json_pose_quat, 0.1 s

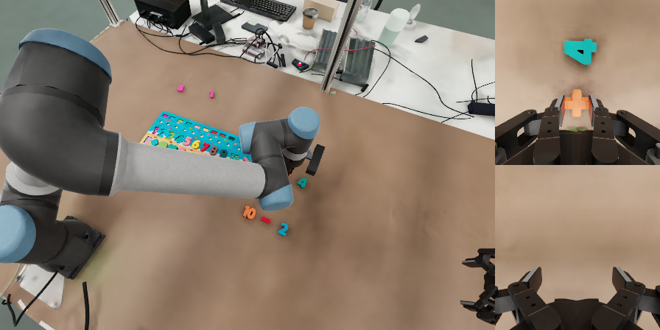R 373 -463 159, 0 1 -100, -100 -1 0, 85. L 520 25 33, 1 0 -100, -100 -2 -1, 28. Camera 156 -2 760, 40 20 -89, 44 -90 0
{"right": {"position": [0.373, -0.463, 0.159], "rotation": [0.002, -0.712, 0.702, 0.001], "gripper": 0.085}, "left": {"position": [0.520, 0.025, 0.033], "rotation": [0.002, -0.714, 0.700, -0.002], "gripper": 0.028}}

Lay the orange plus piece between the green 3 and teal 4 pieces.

{"left": {"position": [0.517, 0.024, 0.027], "rotation": [0.002, -0.712, 0.702, 0.002], "gripper": 0.045}}
